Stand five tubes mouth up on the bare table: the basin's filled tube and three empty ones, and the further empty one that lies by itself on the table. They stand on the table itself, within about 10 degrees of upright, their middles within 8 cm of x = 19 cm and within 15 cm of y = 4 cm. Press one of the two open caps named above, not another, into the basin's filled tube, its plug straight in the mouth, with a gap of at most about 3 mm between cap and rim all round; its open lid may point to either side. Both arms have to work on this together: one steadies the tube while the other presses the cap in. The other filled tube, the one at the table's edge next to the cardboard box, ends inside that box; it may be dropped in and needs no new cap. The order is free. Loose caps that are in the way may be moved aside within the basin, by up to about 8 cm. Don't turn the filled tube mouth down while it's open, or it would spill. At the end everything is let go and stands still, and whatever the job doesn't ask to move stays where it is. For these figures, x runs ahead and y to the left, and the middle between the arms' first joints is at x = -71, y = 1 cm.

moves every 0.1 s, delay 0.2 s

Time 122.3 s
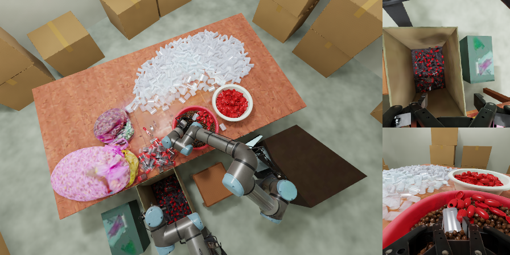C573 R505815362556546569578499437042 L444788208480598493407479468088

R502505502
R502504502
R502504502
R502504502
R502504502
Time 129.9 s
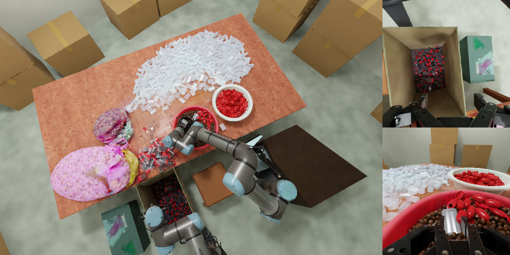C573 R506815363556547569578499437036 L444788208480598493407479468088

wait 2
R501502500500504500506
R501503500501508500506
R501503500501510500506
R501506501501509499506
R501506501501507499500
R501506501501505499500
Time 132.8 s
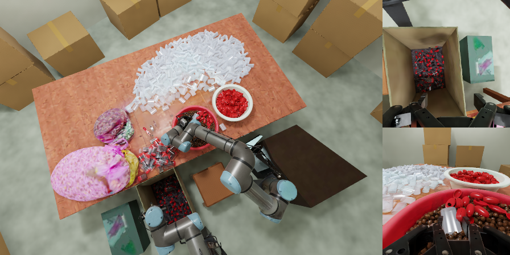C573 R507817364561546565573498432040 L444788208480598493407479468088

hold
hold
R501501499498500499500
R501501500497500497500
R501502500496500496500
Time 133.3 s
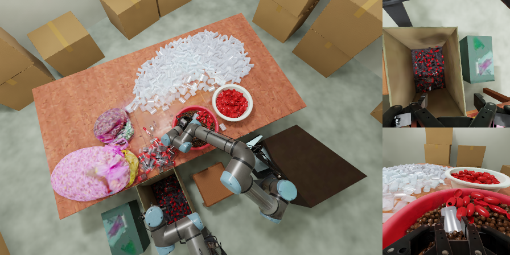C573 R506817364561546565574497433036 L444788208480598493407479468088

R501503500497500496500
R501504500498500497500
R501504500
R501504500
R501504500
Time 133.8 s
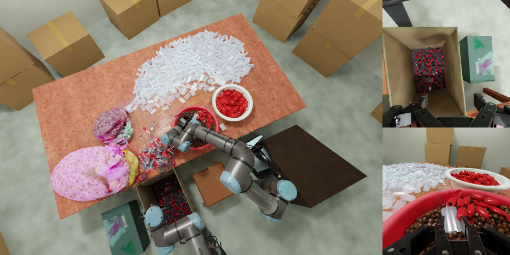C573 R506817364562546564574494433036 L444788208480598493407479468088

R501504499
R501504499
R501504499
R501504499
R501504499
R501503499
R501503499
R501503499
R501503499
R501503499
R501503499
R501503499
R501503499
R501503499
R501503499
R501503499
R501503499
R501503499500500501500
R501503499
R501503499
R501503499
R501502499500500501476
R501502499500500501476
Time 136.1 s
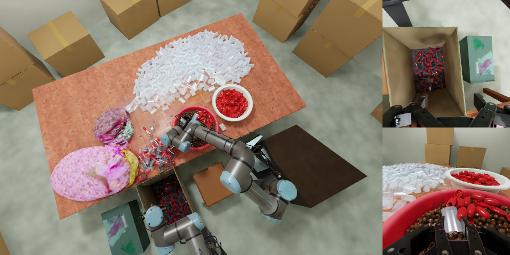C573 R506817364561545564574494433036 L444788208480598493407479468088

R501502499500500501476
R501502499
R500499497499500500477
R500499497499500500478
R500499498499500500478
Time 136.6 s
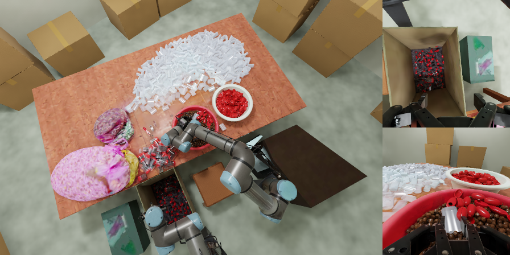C573 R506817364561546565574495433034 L444788208480598493407479468088

R500499498
R500499498
R500499498
R500499499
R499498499
R499497499
R499496499
R500495499
R500494499
R500492498
R499490498
R499487498
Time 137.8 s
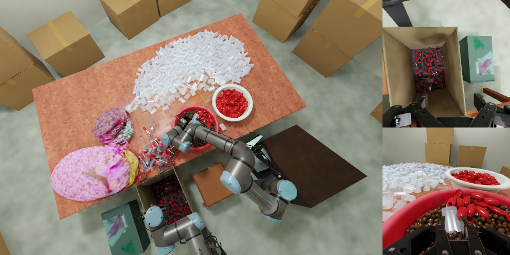C573 R506817364561546564574495433033 L444788208480598493407479468088

R498485497
R497482496
R496480495
R496483496
R497487497
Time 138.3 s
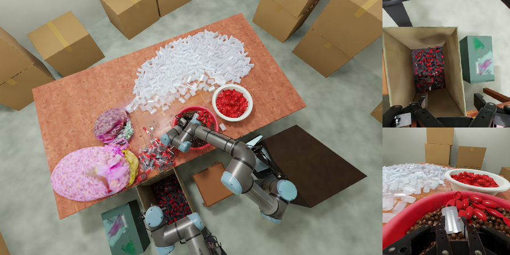C573 R506814363561546564574494433033 L444788208480598493407479468088

R498490498
R498493499
R498494499
R498495499
R499496499
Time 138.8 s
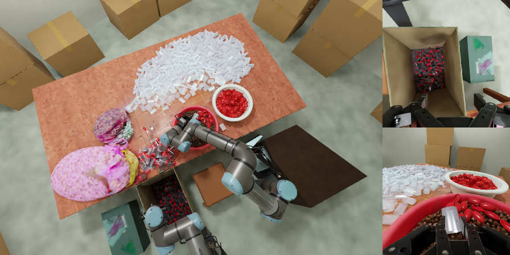C573 R506812363561546564574494433033 L444788208480598493407479468088

R499497500
hold
hold
hold
R500501499496500502490
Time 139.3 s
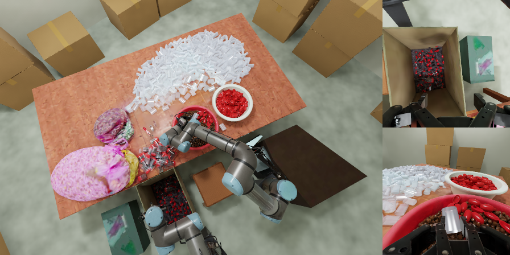C573 R505810362561546564574495433033 L444788208480598493407479468088

R499501497492500504490
R499501497491500504490
R499502498488500506490
R499503498487500508490
R498503498485500509490
R499503498487500508482
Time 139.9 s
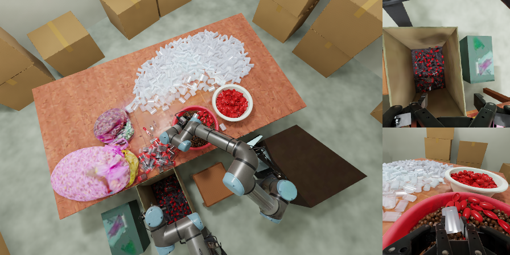C573 R505810361559553561575493434031 L444788208480598493407479468088

R499504499488500507488
R499504499488500507494
R500500500500500500500
R500500500500500500500
hold
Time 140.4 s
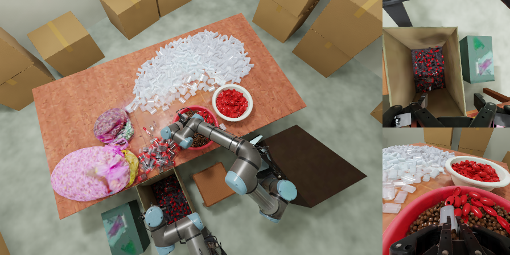C573 R505811361554565553575490435012 L444788208480598493407479468088

hold
R500502500
R501503500
R501503500
R501503500500500500534
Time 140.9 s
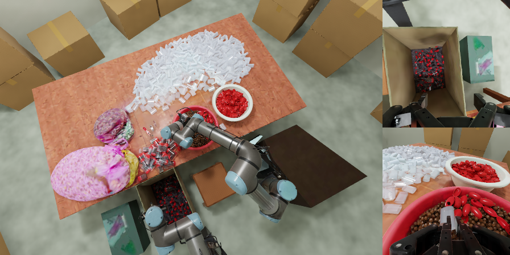C573 R505811361554564554575491435012 L444788208480598493407479468088

R501503500500500500534
R500502500500500500534
R500501500500500500534
R500500500500500500525
R500499500500500500509
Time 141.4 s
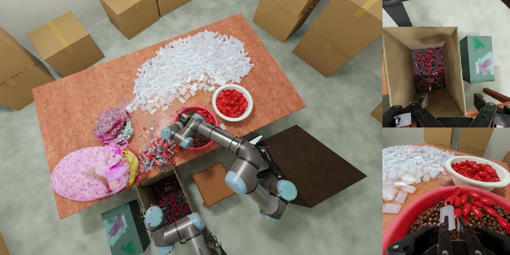C573 R505811361555564554575490435029 L444788208480598493407479468088

hold
hold
R500495501500507505500
R501491501500514509500
R501487502500520514500
R502485502501525516500
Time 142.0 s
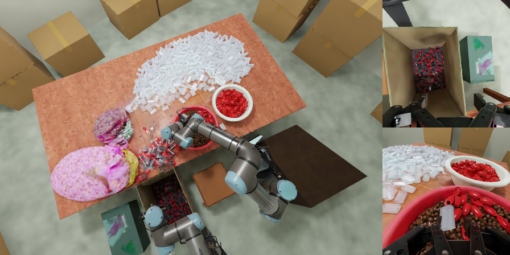C573 R505811361555565553574491434046 L444788208480598493407479468088

R502487502501527518500
R502488502501528518500
R502492503501529519500
R502494503500529519500
R502496503500529519509
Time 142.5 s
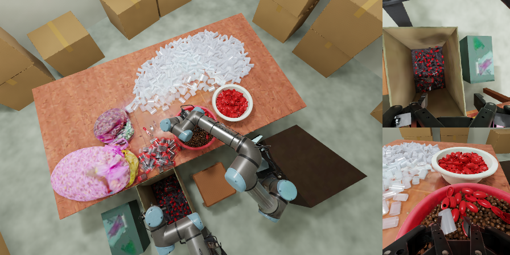C573 R505807361554574539554504416046 L444788208480598493407479468088

R502498503500529519509
R502499502501529519509
R502500502501529519509
R501500503501529519505
R501498503501529520500
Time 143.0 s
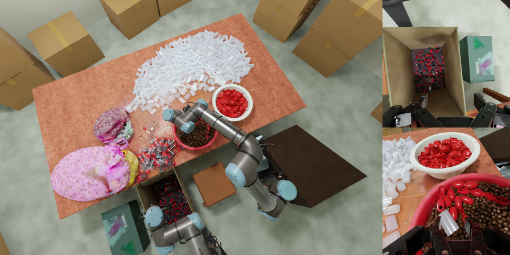C573 R506807362549584525528512405053 L444788208480598493407479468088

R500499503501529520500
R501500503501528519500
R501500502501522515500
R501500502501521514507
R501500502501520513507
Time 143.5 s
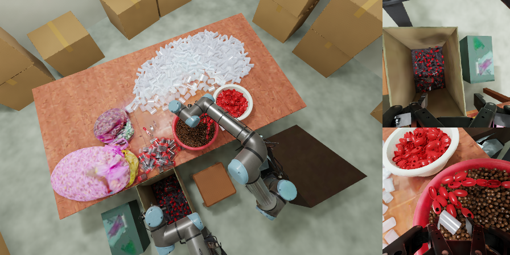C573 R506808363537592513496515401055 L444788208480598493407479468088

R500500502501518512507
R500500503501519513507
R500500503500519513500
R500500503500518513500
R501500503500519513500
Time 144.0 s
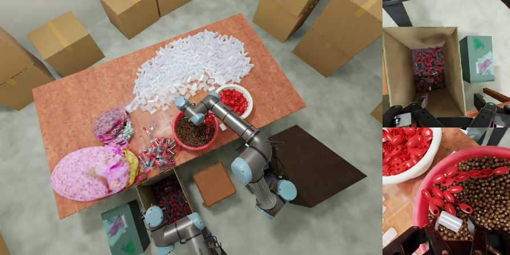C573 R507808363526596507474514404062 L444788208480598493407479468088

R501500502501520514500
R501500502501519513500
R501500502501519513500
R500500503501520513500
R500499503501518512500
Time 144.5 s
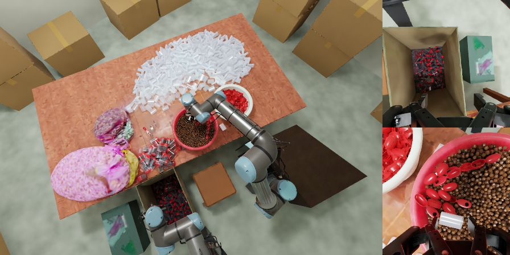C573 R507809364513599503452509413062 L444788208480598493407479468088

R500499502500514509500
R500498501500509506500
R500498501500505504500
R500498500500503502500
R500498500
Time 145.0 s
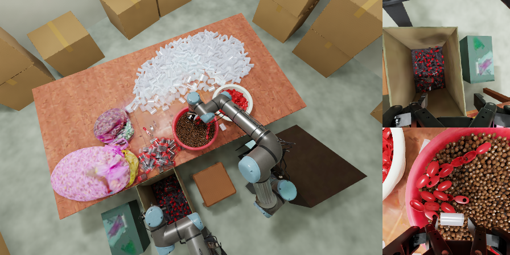C573 R507809365504600502440505420062 L444788208480598493407479468088

R500498500
R500498500
hold
hold
hold
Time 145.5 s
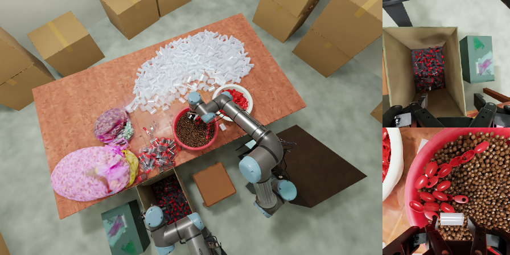C573 R507809365503600502438504422062 L444788208480598493407479468088

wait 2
R501503501
R501506501
R502508501501499500500
R502509501
R502510500
R501509500
R501508500
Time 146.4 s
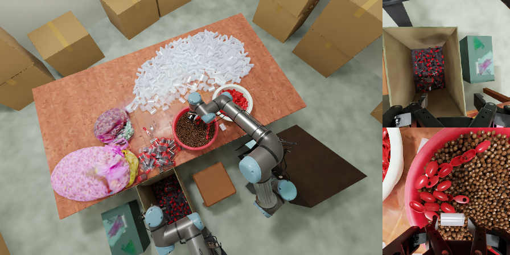C573 R507810365503600503438504422062 L444788208480598493407479468088

R501508500501500499500
R501507500
R500507500
R500507500
R500508500
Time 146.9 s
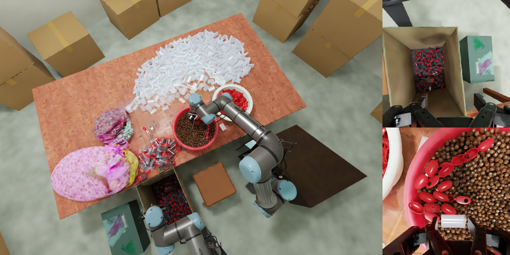C573 R508812365503600504438505421062 L444788208480598493407479468088

R500508500
R500508499
R500507499
R500507499
R500507499
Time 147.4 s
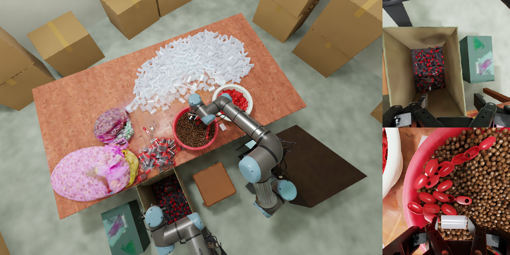C573 R508813365503600504438505421062 L444788208480598493407479468088

R499507499
R499507499
R499507500
R500507500
R500506500
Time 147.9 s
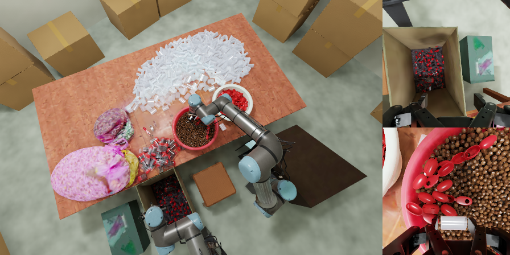C573 R508814365503600504438506421062 L444788208480598493407479468088

R500505499
R500505499
R500504499
R500503499
R500502500
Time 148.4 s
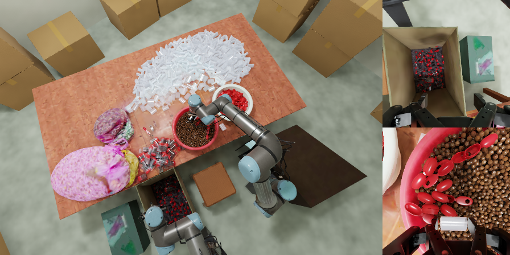C573 R508815365503600504438505421062 L444788208480598493407479468088

hold
hold
R500500500500500500460
R500500500500500500460
R500499500500500500460
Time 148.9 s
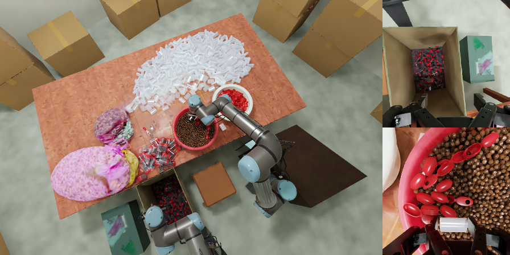C573 R508816365504600504438505421062 L444788208480598493407479468088

hold
R500499500500500500460
R500499500500500500461
R500499500500500500461
R500499500500500500461
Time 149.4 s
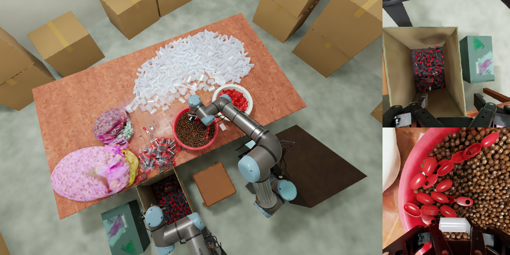C573 R508816365504600504438506421051 L444788208480598493407479468088

R499492499
R499484498
R497472491
R496461484
R496466485
R497475488
R498484493
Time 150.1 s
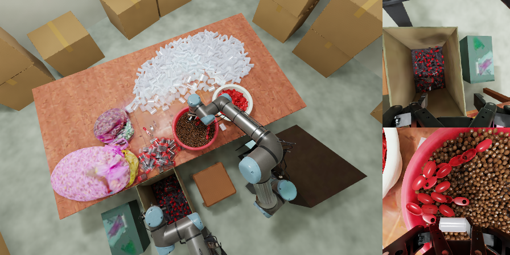C573 R507811363504600504438505421051 L444788208480598493407479468088

R499491496
R500495498
R500496499
R500498500
hold
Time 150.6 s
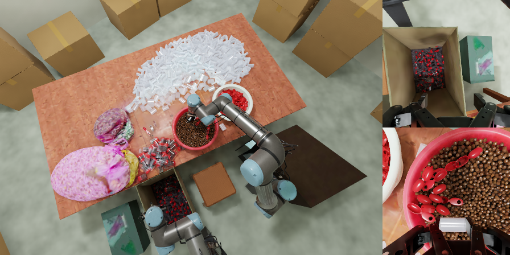C573 R507806361504600504438505421051 L444788208480598493407479468088

hold
R499503498500500501490
R496508492502500503490
R492515483504501507490
R488522471507501511490
R487528459508501514490
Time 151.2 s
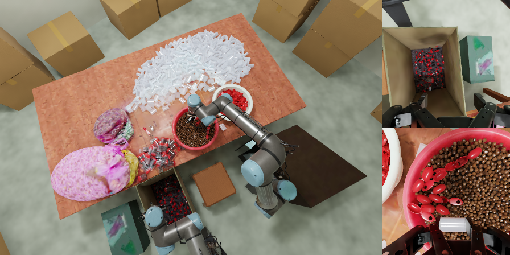C573 R506806360503600505438505421051 L444788208480598493407479468088

R488531449510501517490
R491530442510500518490
R495527439510500518490
R499522443508500516490
R501516454506500512490
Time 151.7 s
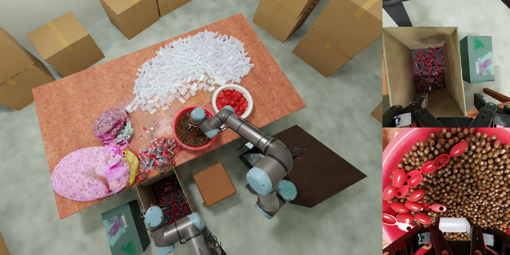C573 R503814348489598513437503422051 L444788208480598493407479468088

R502510469504500508490
R502506481502500505490
R501503490
R500502495
R500501498
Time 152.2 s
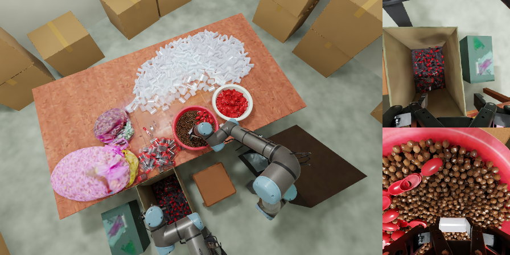C573 R503819336477595519437501423051 L444788208480598493407479468088

hold
hold
hold
hold
R500501501
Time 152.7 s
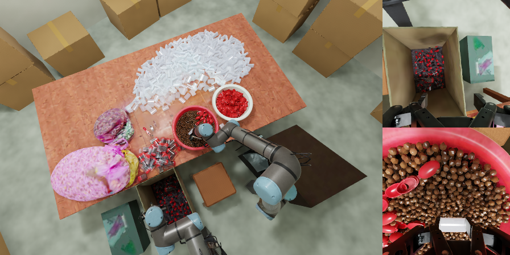C573 R503819335476595520437500423051 L444788208480598493407479468088

R500502501
R500503501
R500504501
R500505500
R500506500
R500506500
R501506500
R501505500
R501505500
R501505500
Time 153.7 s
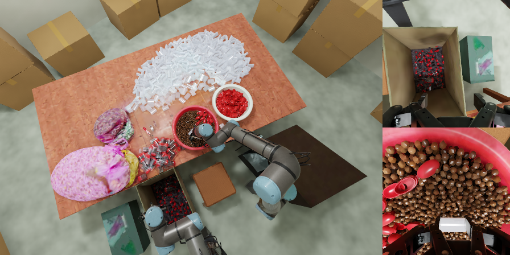C573 R503820335476595520437500423051 L444788208480598493407479468088

R500506500
R500506500
R500506500
R500506500
R501506500
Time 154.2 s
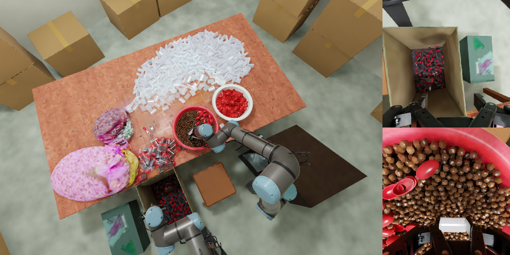C573 R503821335476595520437500423051 L444788208480598493407479468088

R501506500
R501505500
R501505500
R500500500
hold
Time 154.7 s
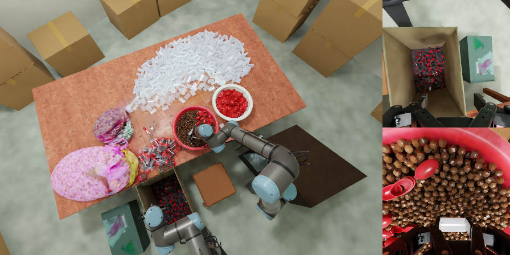C573 R502822335476595520437500423051 L444788208480598493407479468088

R500499500
R500498500
R500497501
R500498501
R500497501500500500514
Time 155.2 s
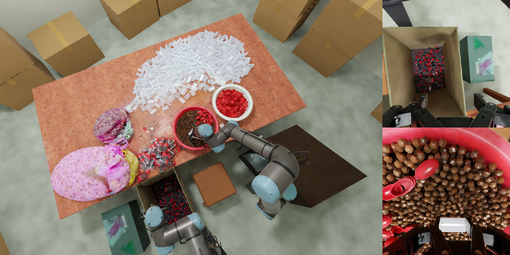C573 R502822335476595520437500423051 L444788208480598493407479468088

R500497501501500501513
R500498501501500501513
R500498501501500500513
R501489499500498499512
R501479498500497497500
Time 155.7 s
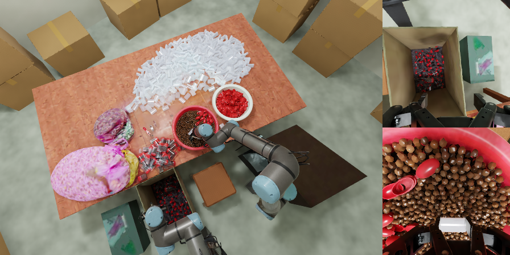C573 R502821335476595520437500423064 L444788208480598493407479468088

R501479497499491493500
R499481498499486489500
R498486497499481485492
R498491498499477483492
R497495498499475481492
